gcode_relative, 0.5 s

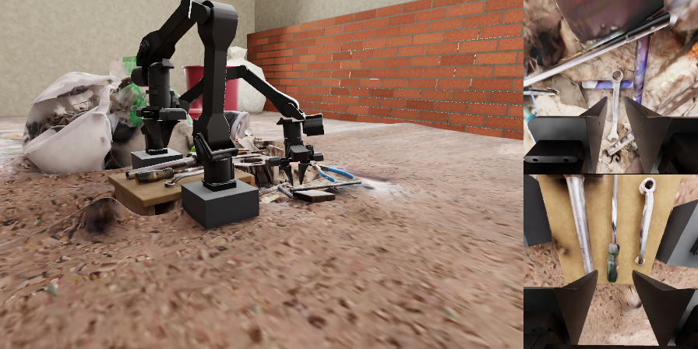R -64 -23 318, -7 -4 -100, 14 -99 3, 51. L 340 -127 154, -2 -19 -98, -92 38 -6, 25. Camera -360 -952 480, 54 80 -27, 83 -56 0

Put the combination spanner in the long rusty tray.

T1 G91 G1 X0.0 Y0.0 Z0.0 A0.0 B0.0 C0.0 S50.3
T2 G91 G1 X-0.1 Y0.1 Z-8.2 A0.0 B0.0 C0.0 S25.2
